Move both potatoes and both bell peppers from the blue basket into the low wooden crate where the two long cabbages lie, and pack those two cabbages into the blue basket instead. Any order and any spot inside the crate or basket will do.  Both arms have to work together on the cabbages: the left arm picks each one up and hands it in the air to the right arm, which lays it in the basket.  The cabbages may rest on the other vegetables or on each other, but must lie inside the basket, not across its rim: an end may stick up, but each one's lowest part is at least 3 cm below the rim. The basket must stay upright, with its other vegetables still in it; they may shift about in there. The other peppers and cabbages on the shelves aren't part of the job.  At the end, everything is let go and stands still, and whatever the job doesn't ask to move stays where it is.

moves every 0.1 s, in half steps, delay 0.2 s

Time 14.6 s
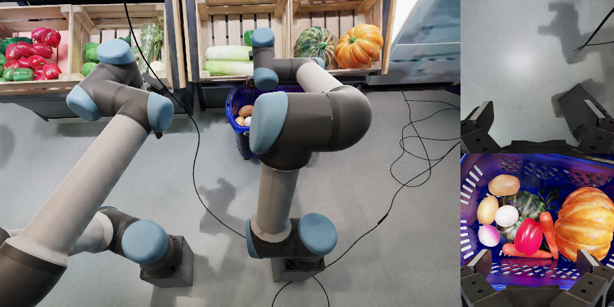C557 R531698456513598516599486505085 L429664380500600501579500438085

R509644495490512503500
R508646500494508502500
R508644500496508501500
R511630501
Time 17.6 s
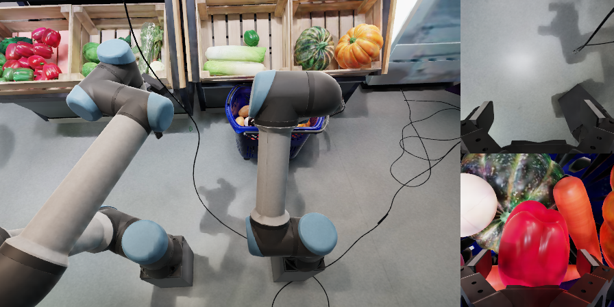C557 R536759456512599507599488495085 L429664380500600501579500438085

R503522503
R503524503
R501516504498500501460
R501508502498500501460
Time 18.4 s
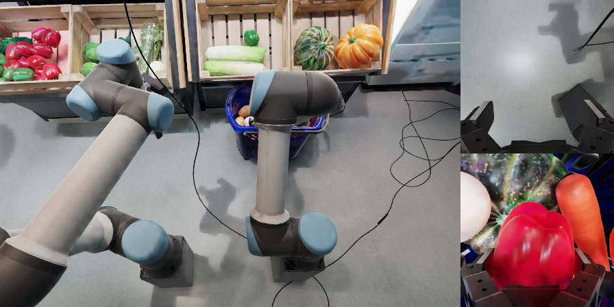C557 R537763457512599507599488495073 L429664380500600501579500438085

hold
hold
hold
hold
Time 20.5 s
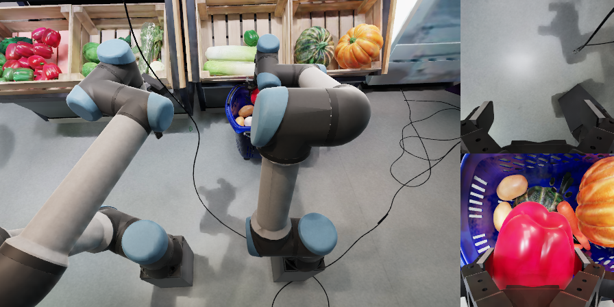C557 R525697459497598522598507481072 L429664380500600501579500438085

R429422567526520526490
R431434587523518523490
R435442595522516521490
R438454608520516519490
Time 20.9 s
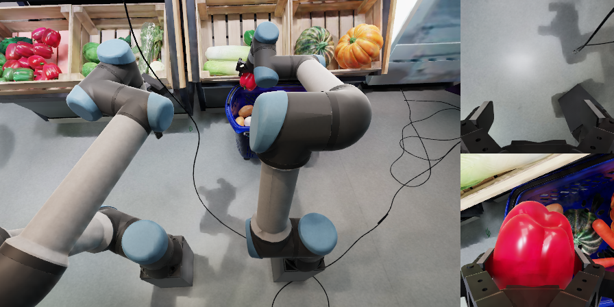C557 R511682473484590540591529470072 L429664380500600501579500438085

R441460611518514520490
R440464616515514519490
R442464613517512518490
R442464615517514518490
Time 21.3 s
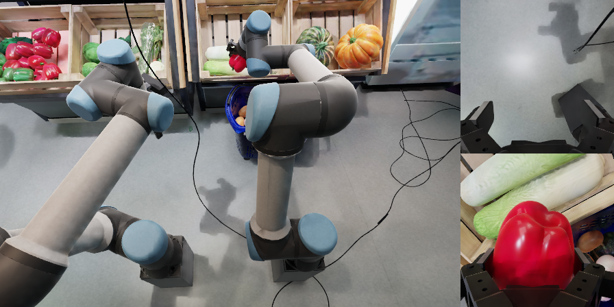C557 R501675491478584550584542466072 L429664380500600501579500438085

R442466615517514518490
R441472618515514517490
R441480618515512517490
R443508619512510513490
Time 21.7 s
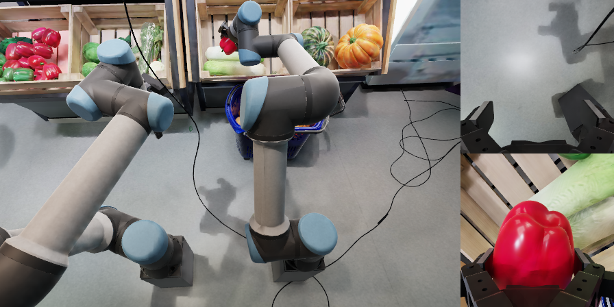C557 R491669513475575561576555464072 L429664380500600501579500438085

R445530617509508512490
R449564609506504507490
R455582601
R463586585
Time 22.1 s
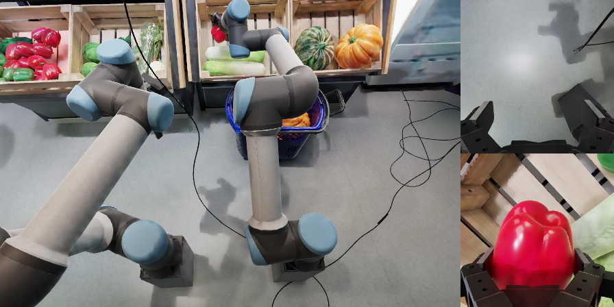C557 R480675536472569567569563464072 L429664380500600501579500438085

R468576573
R478554549
R485540535
R491524521
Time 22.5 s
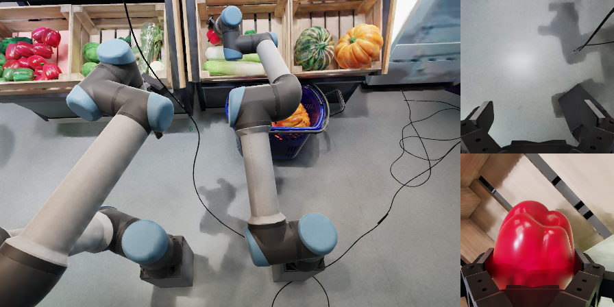C557 R475686548472568567569563465072 L429664380500600501579500438085

R492522517
R494512508500500500514
R497506503500500500510
R498502501500500500510
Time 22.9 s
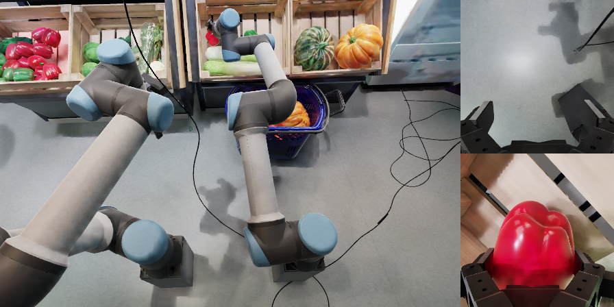C557 R474690552472568567569563465072 L429664380500600501579500438085

R500502500500500500505
hold
hold
hold
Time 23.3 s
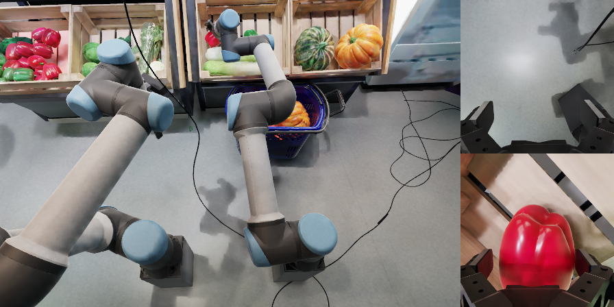C557 R474690551472569567569563465082 L429664380500600501579500438085

hold
R504490491
R507480481
R517452456
R525430439
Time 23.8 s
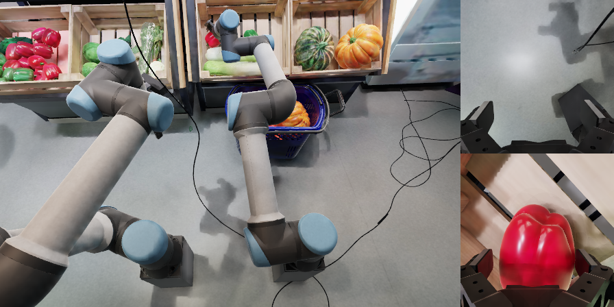C557 R474688549472569567569563464082 L429664380500600501579500438085

R536412413501496498500
R544408403505492495500
R551420391509482489500
R553434390514474484500
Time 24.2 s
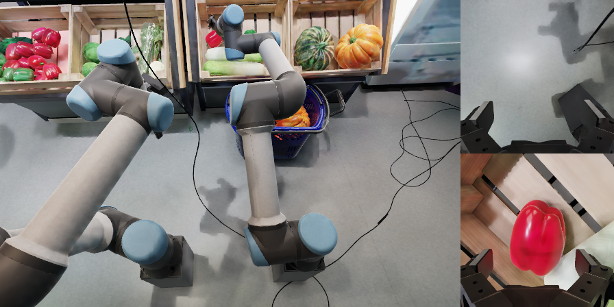C557 R480677536472569567571562466082 L429664380500600501579500438085

R555464392518460476483
R555484396521452471483
R553508405525442468484
R552516409526440466500
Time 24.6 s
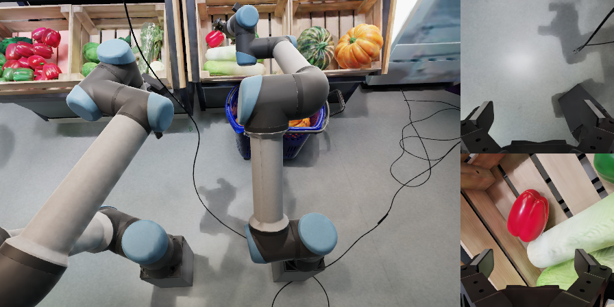C557 R491670514465566566586551495066 L429664380500600501579500438085

R551524414528438465500
R551524414528440465500
R551524414528438465500
R551524414527438464500
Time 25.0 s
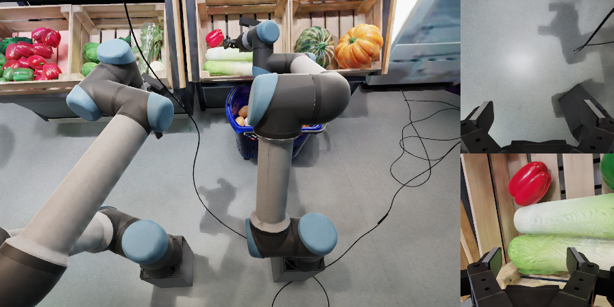C557 R500675498454564561588529537065 L429664380500600501579500438085

R553528419529436463500
R552532426529436461500
R554536440531432461500
R555538450530430459500
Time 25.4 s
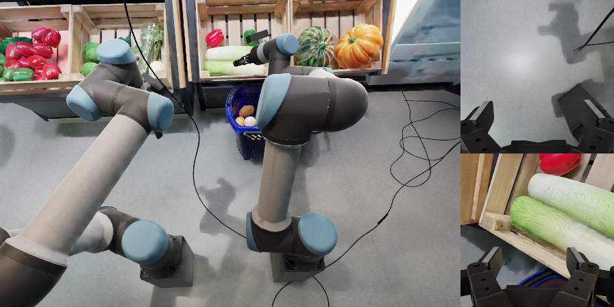C557 R510681483446566552569499573065 L429664380500600501579500438085

R556540468532426458500
R554542479533424456500
R552544494533422456500
R553546504533422456500
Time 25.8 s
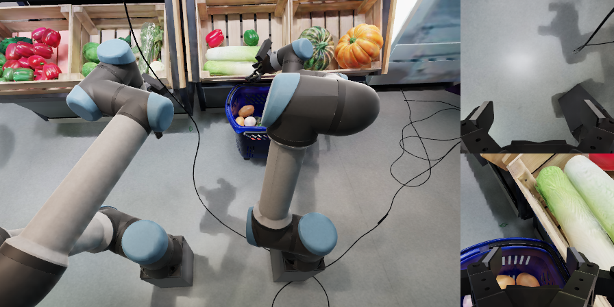C557 R518688478443571541530472591065 L429664380500600501579500438085

R547556512532424456500
R544568515532428458500
R529592515527436462500
R518608514524444466500
